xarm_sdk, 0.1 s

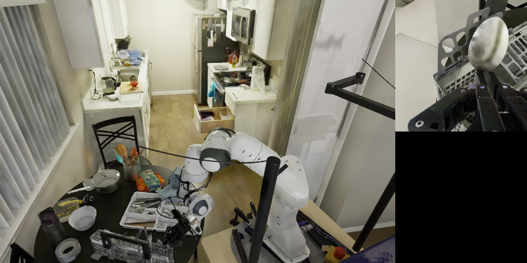R 231 505 156, -20 86 -46, 97 25 3, 9. Camera -521 617 1291, 80 -32 -51, -37 -93 0
arm.set_servo_cartesian([230.8, 504.7, 156.4, 176.3, -62.6, 107.5])
arm.set_gripper_position(87)

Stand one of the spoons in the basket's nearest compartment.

arm.set_servo_cartesian([234.2, 506.3, 140.6, 176.8, -61.2, 107.0])
arm.set_gripper_position(0)
